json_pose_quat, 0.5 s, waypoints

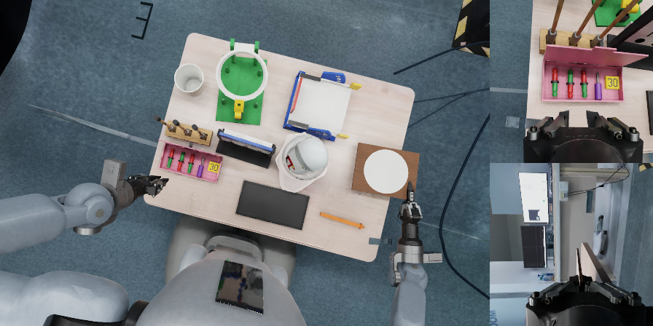R 391 -477 47, 97 21 -8, -8 -1 -100, 4. L 209 271 127, 26 -25 -93, 0 -97 26, 26. Camera 273 36 1138, 4 1 -100, 26 -97 0
{"right": {"position": [0.391, -0.477, 0.047], "rotation": [0.527, -0.571, 0.463, -0.425], "gripper": 0.004}, "left": {"position": [0.209, 0.271, 0.127], "rotation": [0.129, 0.983, 0.016, 0.130], "gripper": 0.026}}

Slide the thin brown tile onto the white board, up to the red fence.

{"right": {"position": [0.528, -0.453, 0.108], "rotation": [0.470, -0.602, 0.511, -0.394], "gripper": 0.000}}
